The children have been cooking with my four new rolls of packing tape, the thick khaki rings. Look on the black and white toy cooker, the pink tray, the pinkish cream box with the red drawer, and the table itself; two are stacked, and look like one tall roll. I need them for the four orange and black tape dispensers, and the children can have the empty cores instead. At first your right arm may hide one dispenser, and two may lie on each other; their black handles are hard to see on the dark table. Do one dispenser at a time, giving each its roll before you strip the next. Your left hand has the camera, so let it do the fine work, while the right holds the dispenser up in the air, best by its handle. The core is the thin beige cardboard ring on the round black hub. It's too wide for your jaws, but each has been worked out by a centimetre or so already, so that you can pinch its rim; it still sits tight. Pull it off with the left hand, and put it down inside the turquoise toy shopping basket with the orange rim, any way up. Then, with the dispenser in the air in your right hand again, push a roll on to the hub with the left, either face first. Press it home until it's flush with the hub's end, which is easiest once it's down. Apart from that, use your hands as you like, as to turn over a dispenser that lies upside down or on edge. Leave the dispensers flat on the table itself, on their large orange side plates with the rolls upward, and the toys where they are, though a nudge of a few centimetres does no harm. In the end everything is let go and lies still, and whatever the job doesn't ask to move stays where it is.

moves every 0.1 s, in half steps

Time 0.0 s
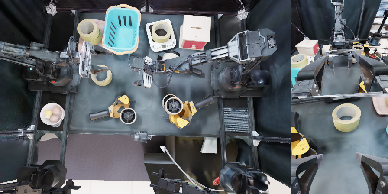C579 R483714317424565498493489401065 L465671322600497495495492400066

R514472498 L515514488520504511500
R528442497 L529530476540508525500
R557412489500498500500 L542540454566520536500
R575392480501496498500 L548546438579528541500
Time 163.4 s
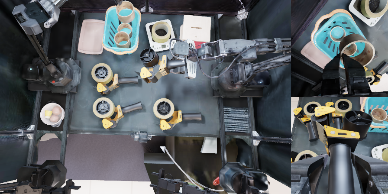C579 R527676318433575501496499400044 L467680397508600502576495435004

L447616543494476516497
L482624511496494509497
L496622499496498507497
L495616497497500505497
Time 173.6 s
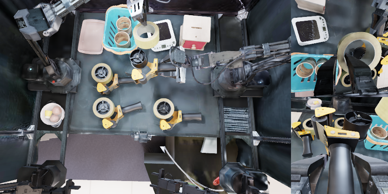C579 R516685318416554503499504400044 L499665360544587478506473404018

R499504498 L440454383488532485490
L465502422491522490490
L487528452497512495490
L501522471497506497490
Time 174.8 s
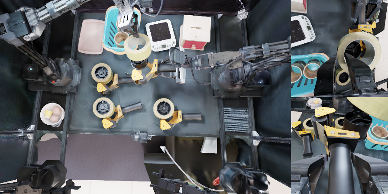C579 R516685318416554503499504400044 L493666348545584469493469405018

hold
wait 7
L497518505495504503490
L493538506489510507490
L498548507489506507490
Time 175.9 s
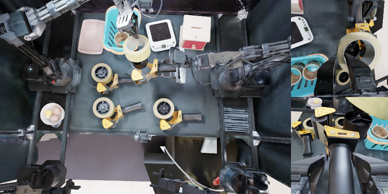C579 R516685318416554503499504400044 L492667347544583465488467406018

L501556510492500508490
L504546499495498505490
L502540491497498505490
L501530481
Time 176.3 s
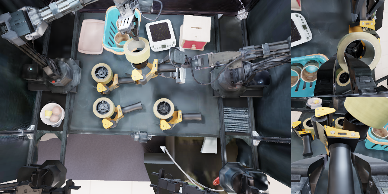C579 R516685318416554503499504400044 L492672347543583464489465407018

L499520473
L497508474511496503490
L497504480525494502490
L497504482535494501490
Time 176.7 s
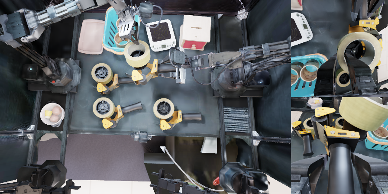C579 R516685317416554503500504400044 L492673343543586473491474404018

L497506482539494500490
L499514488533494500490
L502518491527496501490
L501518498515496502490
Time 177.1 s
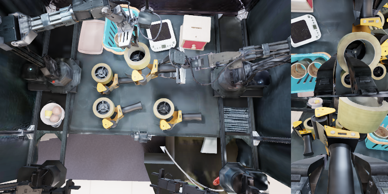C579 R516685317416554502500504400044 L492673342544589490493493401018

L499516498507498502490
L500512500
L501510502
L500510500
L500510500
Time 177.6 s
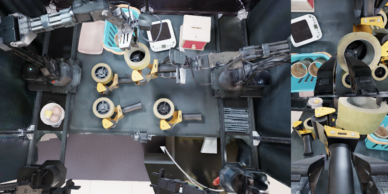C579 R516685317416554502500504400044 L492674341544589492493494400018

L502508499
L501506502
L501506502
L502506501
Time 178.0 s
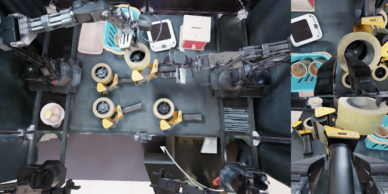C579 R516686317416554503500504400044 L492674342544589493494495400018

L502504499
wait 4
L501506496513498503490
L501512489526496505490
L501518489526498504490
L502518493519500501490
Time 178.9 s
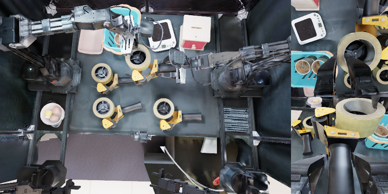C579 R516686318416555503499504400044 L493676341543590504496506400018

R499496498 L501520502494502502490
R499494498 L500518506474504503490
R498492501 L499518504486500502490
R498494501 L501514496508498500490
